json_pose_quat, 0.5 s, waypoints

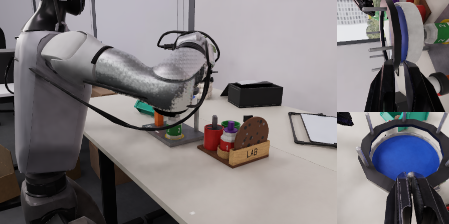R 293 -39 179, 26 83 -50, 95 -31 -1, 5. L 236 104 170, 62 -73 -27, -17 21 -96, 10. Camera -116 -660 327, 49 82 -29, 86 -51 0
{"right": {"position": [0.293, -0.039, 0.179], "rotation": [0.298, -0.702, -0.506, -0.404], "gripper": 0.005}, "left": {"position": [0.236, 0.104, 0.170], "rotation": [0.210, -0.273, 0.748, -0.568], "gripper": 0.010}}

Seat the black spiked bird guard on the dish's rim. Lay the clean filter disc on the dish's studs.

{"right": {"position": [0.291, -0.039, 0.178], "rotation": [0.294, -0.698, -0.511, -0.407], "gripper": 0.000}, "left": {"position": [0.236, 0.105, 0.170], "rotation": [0.209, -0.275, 0.747, -0.568], "gripper": 0.009}}
